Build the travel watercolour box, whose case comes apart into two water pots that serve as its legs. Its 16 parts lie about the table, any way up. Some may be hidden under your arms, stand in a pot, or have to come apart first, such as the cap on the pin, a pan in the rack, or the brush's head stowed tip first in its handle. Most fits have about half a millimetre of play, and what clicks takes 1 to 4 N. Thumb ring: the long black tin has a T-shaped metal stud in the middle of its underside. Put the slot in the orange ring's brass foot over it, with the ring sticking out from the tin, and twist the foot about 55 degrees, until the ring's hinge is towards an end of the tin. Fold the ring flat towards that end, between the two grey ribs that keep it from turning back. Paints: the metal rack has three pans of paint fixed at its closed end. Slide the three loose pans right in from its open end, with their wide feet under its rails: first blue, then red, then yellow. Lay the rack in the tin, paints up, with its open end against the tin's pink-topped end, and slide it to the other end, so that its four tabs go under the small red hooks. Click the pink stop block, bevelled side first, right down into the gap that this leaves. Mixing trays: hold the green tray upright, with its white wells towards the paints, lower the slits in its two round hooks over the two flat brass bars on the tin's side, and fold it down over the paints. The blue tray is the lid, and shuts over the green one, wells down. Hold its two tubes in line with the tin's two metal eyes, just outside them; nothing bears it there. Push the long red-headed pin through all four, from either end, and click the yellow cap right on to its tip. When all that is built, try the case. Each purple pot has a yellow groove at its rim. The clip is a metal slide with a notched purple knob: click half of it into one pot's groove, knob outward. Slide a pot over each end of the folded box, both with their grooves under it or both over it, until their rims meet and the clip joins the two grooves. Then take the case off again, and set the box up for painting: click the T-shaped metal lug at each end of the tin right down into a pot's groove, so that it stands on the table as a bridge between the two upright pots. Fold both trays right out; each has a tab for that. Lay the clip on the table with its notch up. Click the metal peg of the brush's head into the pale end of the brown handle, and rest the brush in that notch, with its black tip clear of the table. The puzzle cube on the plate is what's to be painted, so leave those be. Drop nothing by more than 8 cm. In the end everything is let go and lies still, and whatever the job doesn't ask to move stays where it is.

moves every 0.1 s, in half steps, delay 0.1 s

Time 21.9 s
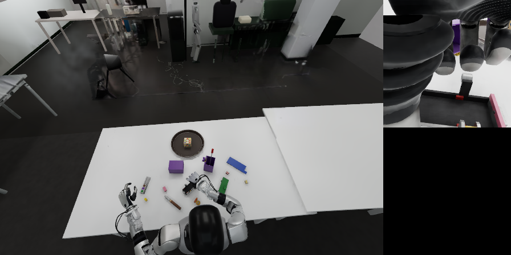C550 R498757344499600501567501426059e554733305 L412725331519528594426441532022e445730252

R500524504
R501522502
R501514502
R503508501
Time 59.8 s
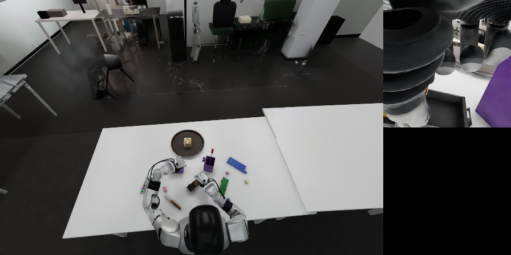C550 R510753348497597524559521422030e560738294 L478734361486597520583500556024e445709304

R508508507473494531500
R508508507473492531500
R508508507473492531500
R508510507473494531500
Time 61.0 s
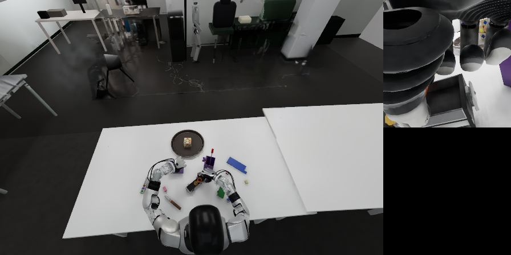C550 R512755351449585484560522423030e564734298 L478734361486597520583500556024e445709304

R508508503492502502514
R507508501495502498514
R507506501496502497507
R506502504
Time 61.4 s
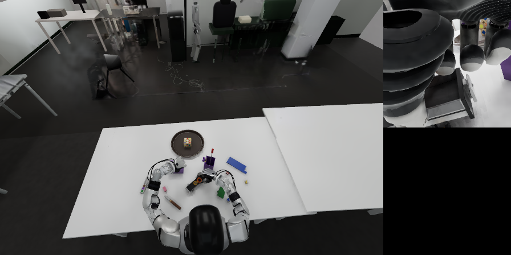C550 R512756350448583481560521423035e564734299 L478734361486597520583500556024e445709304

R504502504
R504502504
R504502504
R504502504
R504502504
R504502503
R504502503
R504502503
R504502504
R504502503
R504502503
R504502503
R504502504
R504502504
R504502503
R512486505 L522504491496500497474
R517472507 L545508482493500495474
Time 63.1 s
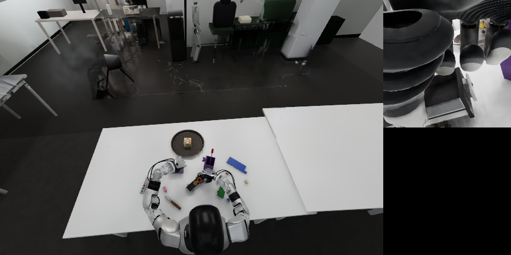C550 R512756350448583481560520423036e565734299 L479734361486597520582500557015e446710304

R529466505 L567510473488498490500
R531458505 L575510472488496488500
R529454504506498508500 L573510473488496488500
R537460493507498510500 L571516472487496491500
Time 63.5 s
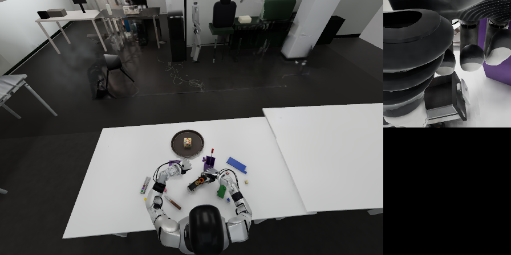C550 R518754350451585479560514421037e568732298 L490735356491599514582499557000e449714305

R552468483508498507500 L573522471487498491500
R560470477508498507500 L574526470487498491500
R534468488509496509500 L546520480491496495500
R530476488509498509500 L535526485493496499500
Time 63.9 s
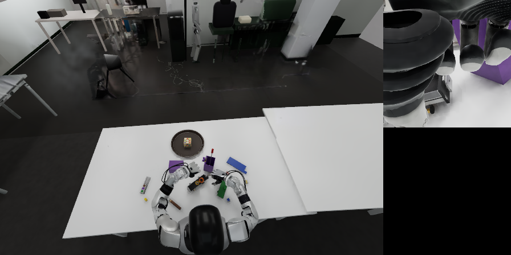C550 R528752346452585478560514421037e574730293 L503738351498600506581498558000e455719305

R532484484509498509500 L531532487495498498500
R538488481510500506500 L535534485495500498500
R530484488511500508500 L528530488496498497500
R523484493510500506500 L522524491
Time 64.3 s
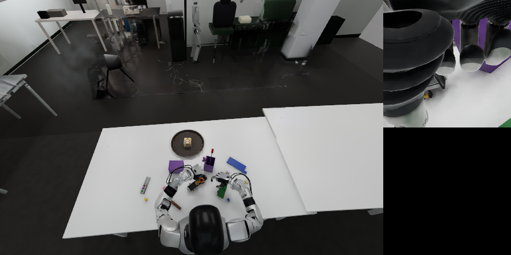C550 R535753342451584477561514422037e578729289 L509743349500600502580499560000e458722305

R517482498510500506500 L514522493
R515482499508500507500 L511520495
R515484499508500507500 L509520496498500501500
R513484500508500507500 L507520496
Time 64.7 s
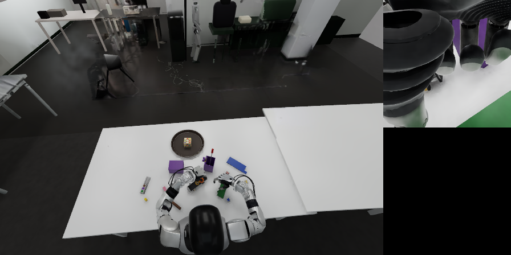C550 R538754339451584478561515422037e580728287 L511746348501600501580499560000e459724304

R513484500508502507500 L507520496
R513484500508502507500 L506520495
R511484504507502505500 L506518495
R505482506507500505500 L504512496
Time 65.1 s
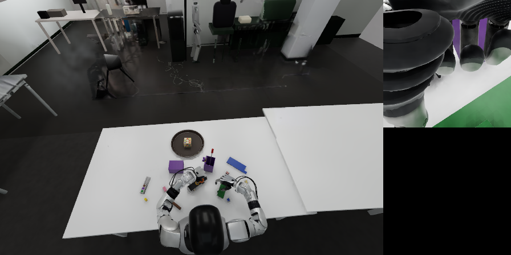C550 R541754338451584478561515422037e581727285 L512748348501600501580499560000e460725304

R502482508507500505500 L505508497
R502482508507502505500 L505506497
R500482509507502505500 L504506496
R500482509507502505500 L503504496
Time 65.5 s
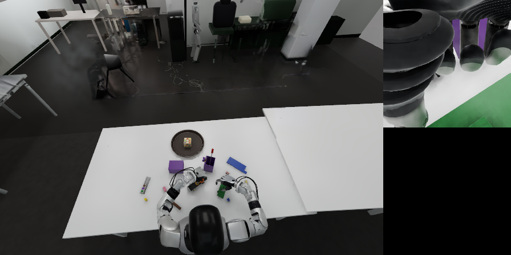C550 R542754338450584478561515422037e582727285 L512749348501600500580499561000e460725303

R499484507507500505500 L504504496
R497488504 L503502496
R499494503
hold
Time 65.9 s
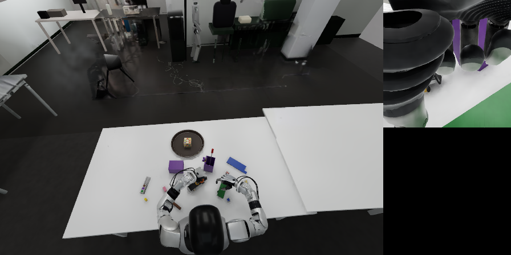C550 R541752339449583481560519422037e582727285 L512750348500600500580499560000e460725303

hold
hold
hold
L508504503
L513506505
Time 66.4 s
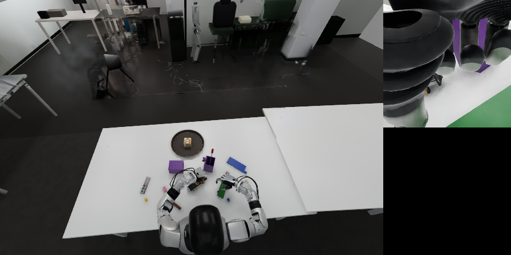C550 R541752339448583481560520423037e582727285 L512750348500600501580499560000e460726303

L512512507
L507516510
L506518513
L509516513
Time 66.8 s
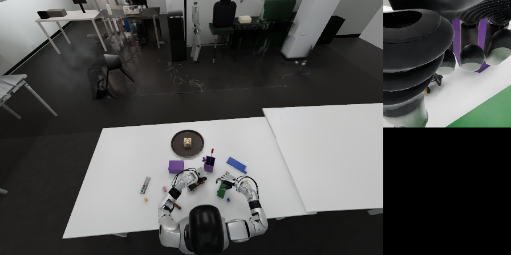C550 R541752339448583481560520423037e582727285 L514752348501600500580499560000e462726304

L512514514
L509516513
L504510509
L504512507
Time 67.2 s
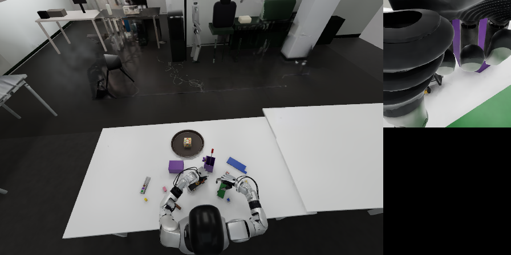C550 R541752339448583481560520423037e582727285 L516754351501600501580499560000e464725305

L504514507
L503516505
L502516504
L501516502
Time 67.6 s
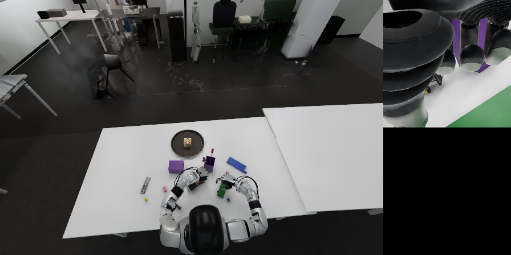C550 R541752339448583481560520423037e582727285 L517756352501600501579499561000e465725305

L500516500
L499510498
L499506498
L499506498
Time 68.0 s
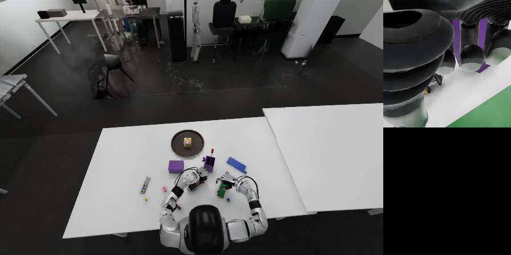C550 R541752339448583481560520423037e582727285 L517758352501600501580499561000e466725305

L499506498
L499504498
L499504498
L499504498
hold
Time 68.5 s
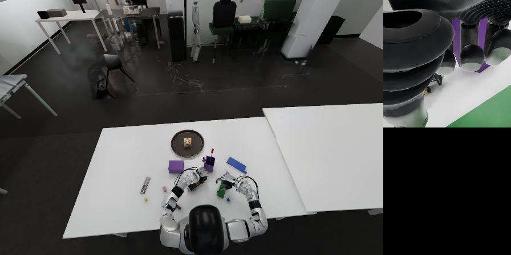C550 R541752339448583481560520423037e582727285 L517758352500600501580499560000e466725305

hold
L502482499
L502462499
L502452499
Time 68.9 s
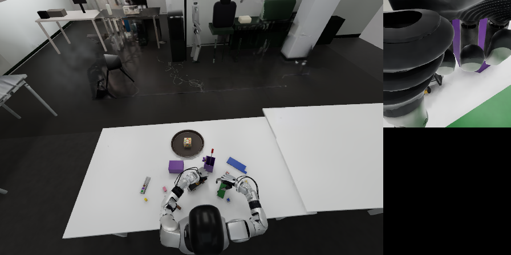C550 R541752339448583481560520423037e582727285 L516758352499600500580501560000e466725305

L505448502502500495500
L502466504
L503478505
L503486505
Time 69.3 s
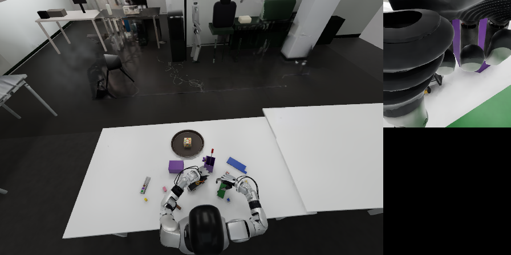C550 R541752339448583481560520423037e582727285 L517752351499600500580501560000e465724306

L501488506
L502488504
L502488504
L502490504
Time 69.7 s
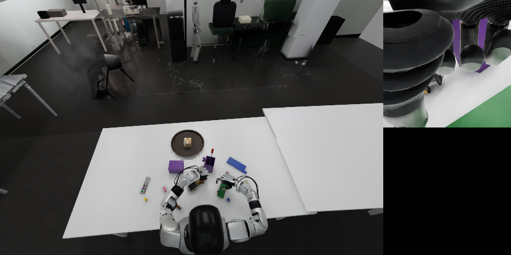C550 R541752339448583481560520423037e582727285 L517752351499600500580501560000e465724306

L499494503
hold
hold
hold
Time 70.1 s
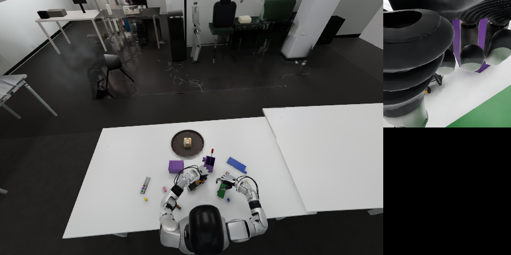C550 R541752339448583481560520423037e582727285 L517751352500600501580500560000e465724307

hold
R487496504504502494525 L500486500
R474492511508504489525 L502470499
R456484515517506480511 L491450504
R446480518519508475500 L480438510500496500500
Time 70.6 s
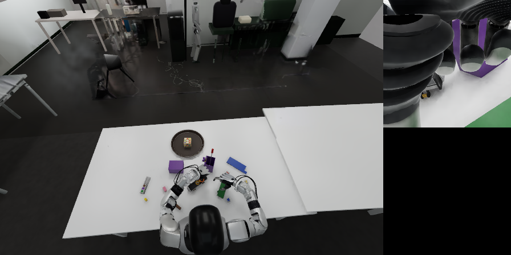C550 R539750340451586485559520422059e581728285 L517747352500600501580500560000e465722307

R445480516521508474500 L469432513500492500500
R448484517519508475500 L465430515500490500500
R455488513517506476500 L464434518500490500500
R456492515517506476500 L461436520500488500500
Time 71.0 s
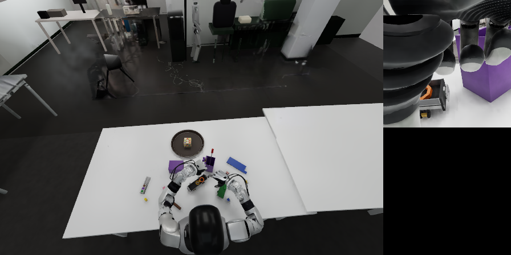C550 R529747344463593497559521422059e578730287 L511735355499600502577500564000e462718310

R456496515517508476500 L456438520500486500500
R457500517518508478500 L453440521500486500500
R459508516516508479500 L452442524500486500500
R461516517514506479500 L448442526500486500500
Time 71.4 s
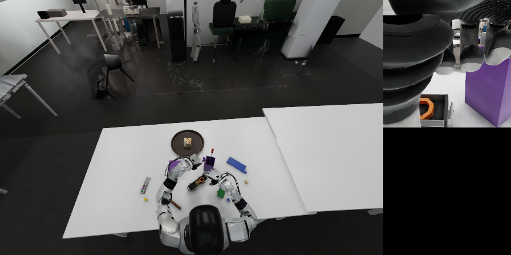C550 R522745347475597508559522422059e572733292 L504724358498600503572499569000e460711312

R461520515513506482500 L448444526500486500500
R470528512509504487500 L448446526498484501500
R480530510506502490500 L446448527498484501500
R486528507505502493500 L444450526498484501500
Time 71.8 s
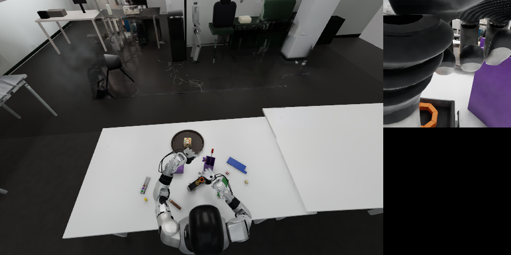C550 R516749349484598515558522421059e566735295 L495713363497600504566499575000e458704313

R488518504 L461470517498490501500
R492508502 L467474514498490501500
R495502498 L469474513498490501500
R495500498 L466470517500490500500
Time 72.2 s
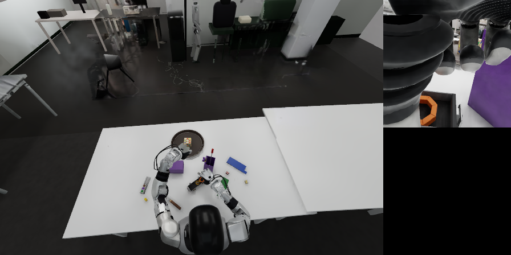C550 R515752351487598517557521421059e565736295 L488706366496600504560499580000e457698314

R492500497 L470478512498492501500
R492500497 L476484510
R495500498 L482486509500496500500
R497498499 L484488508
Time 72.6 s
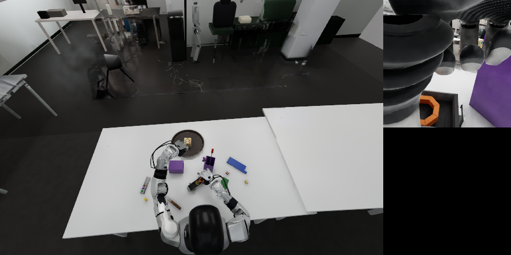C550 R514752350487598517558521421059e564736295 L484702368495600503557500582000e457693314

L486488507500496500500
L484488508
L484488508500494500500
L483490506
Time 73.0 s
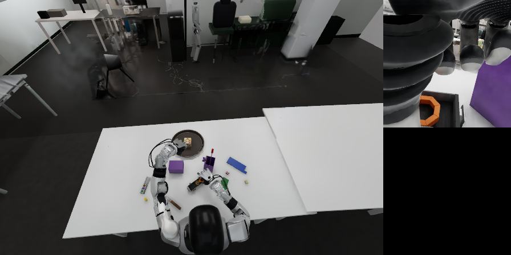C550 R514752350487598517558522421059e564736295 L482699370496600504556499583000e458690314

L487496504
L490498503
L494502501
L495500503
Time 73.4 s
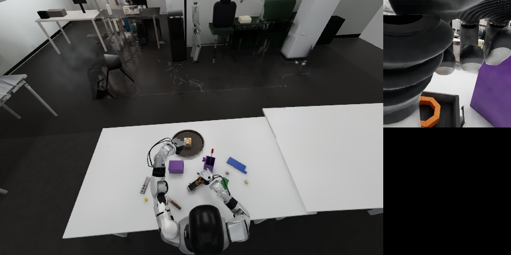C550 R514752350487598517558522421059e564736295 L481698370497600503555499583000e458688314

L495500503
L495502503
L496502502
hold
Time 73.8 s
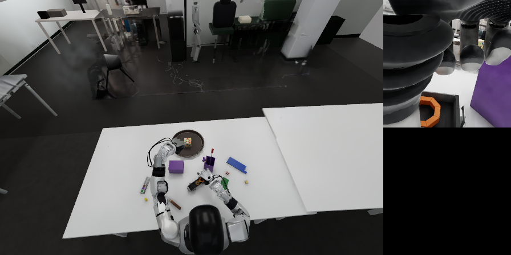C550 R514752350487598517558522421059e564736295 L481698370497600503555499584000e458688314

hold
hold
R499510503
R497518504
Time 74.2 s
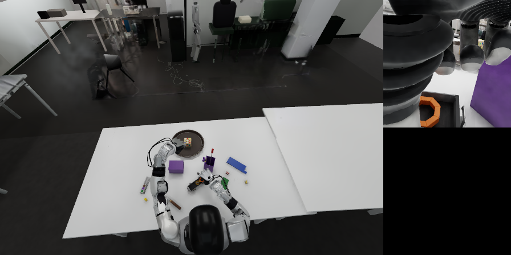C550 R514752350487598517558522421059e564736295 L481698370496600503555499584000e458688314

R498526505
R499528503
R501528502
R501528502
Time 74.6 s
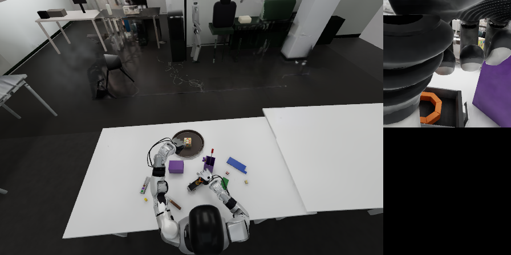C550 R513755351486597518558523422059e563737295 L481698370496600503555499584000e458688314

R500520500
R501514497
R503508496497500499460
R503508496497500499460
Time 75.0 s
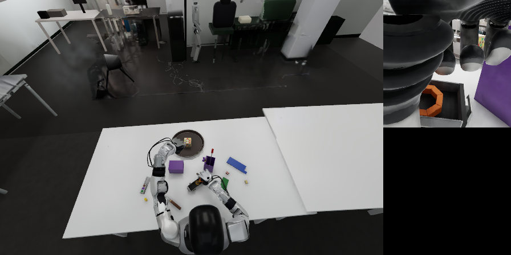C550 R513757352487597518558523422049e563737295 L481698370496600503555499584000e458688314

R503508496497500499463
R504508498497500499465
R504508498497500499465
R504508498497500499465
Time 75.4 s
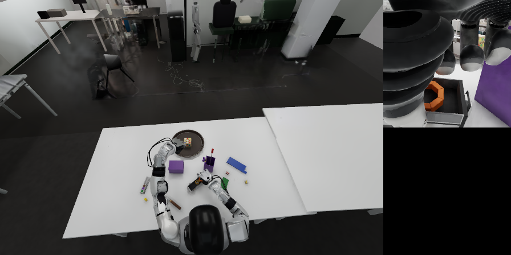C550 R513757352486597518558523422039e563737295 L481698370496600503555499584000e458688314

R504500498
R504492498
R504484498
R502478499
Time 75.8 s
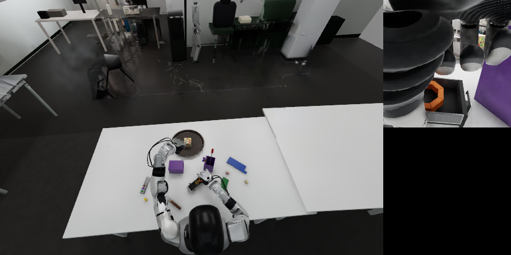C550 R513757351487598518558522422039e563737295 L481698370496600503555499584000e458688314

R498478501
R496480504
R494482505504500504490
R495482507504500504490
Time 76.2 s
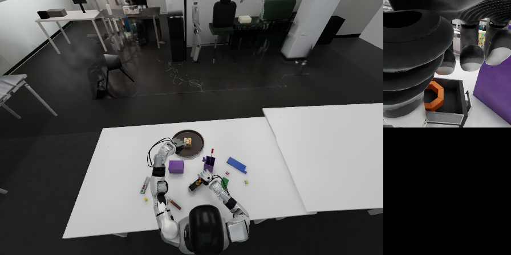C550 R514756350489598515558518421039e563737295 L481698370496600503555499584000e458688314

R495482507504500504490
R494482505504498504490
R496486504
R496492502
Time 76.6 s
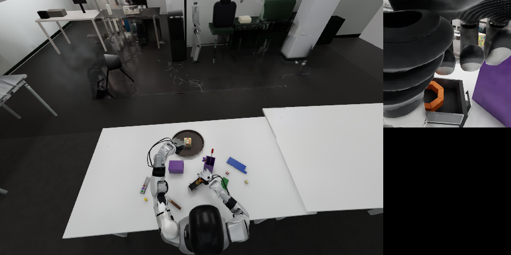C550 R514755351488598516558520421039e563736295 L481698370496600503555499584000e458688314

R499494503
hold
hold
hold
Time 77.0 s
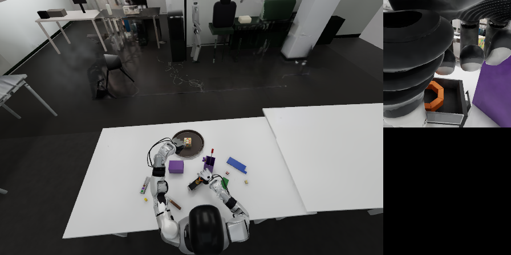C550 R514754351487598517558521422039e564736295 L481698370496600503555499584000e458688314

hold
R507486501499500503490
R515470499498500505490
R535464498492498515490 L489506487499502494540
R551466495488498526490 L480512477499504485540
R555470493484498535490 L472516462499506471540
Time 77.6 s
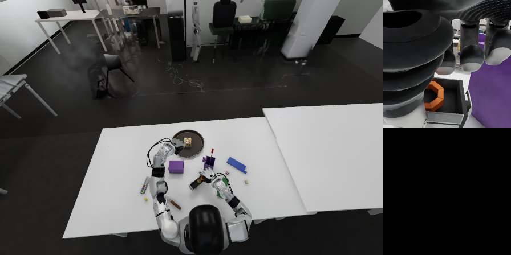C550 R518749352482597515558522421039e567734295 L479700369497600503554499584024e456690313

R547472490481498543490 L478512455501508462528
R538474492482500545490 L482512455499508458516
R537480493479502544490 L488510457500508455506
R530484494479504544490 L491512460497506454500
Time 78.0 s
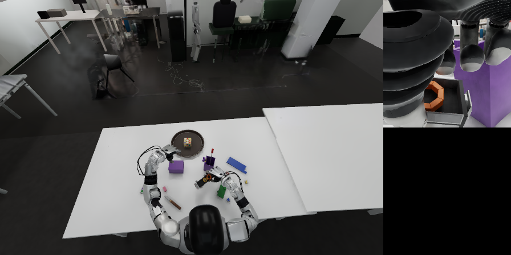C550 R526745350460591505552527419039e574732291 L473705362517598500555490583058e447700308

R528488493479506544490 L492510462497504454500
R522490491478508542490 L497508466496502455500
R521490492478508542490 L497510468494500456500
R516492492477510540490 L498512470491498455500
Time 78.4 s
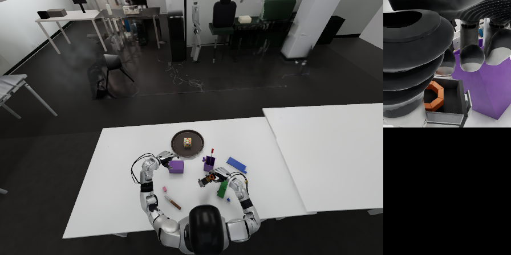C550 R530742349438578497542530414039e575732288 L471709356542591495551481584059e443709302

R513496489477510540490 L501512470491496455500
R508498489477510538490 L504514471489494454500
R506498490474512537490 L505514473488494457500
R501500488474512537490 L507514474484492459500
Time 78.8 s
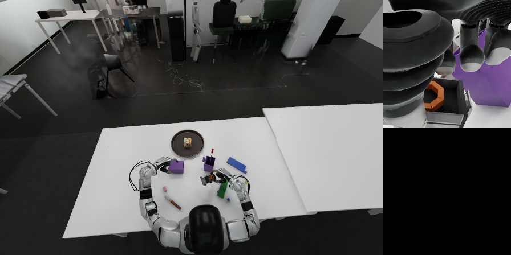C550 R531741347421561492530527409039e575734285 L471714351564576490542476587059e442717296

R498500487473514536490 L508514476482492460500
R491498487473512536490 L511516477480490461500
R489498487473514536490 L513516478480490461500
R484500486470514535490 L518518478480488463500
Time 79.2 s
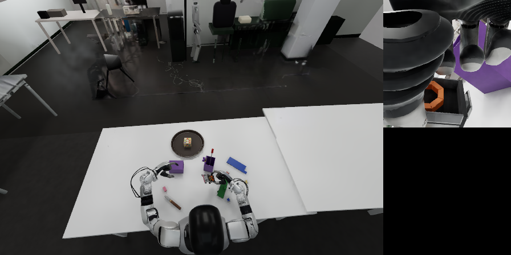C550 R530740346409541491517518403039e572737281 L472718347580558487531478593059e443724290

R481502485469514533490 L519518479478488464500
R474502484469514533490 L523518480474488466500
R469502482469514531490 L527520482472488467500
R456504479468512529490 L534522483471486469500
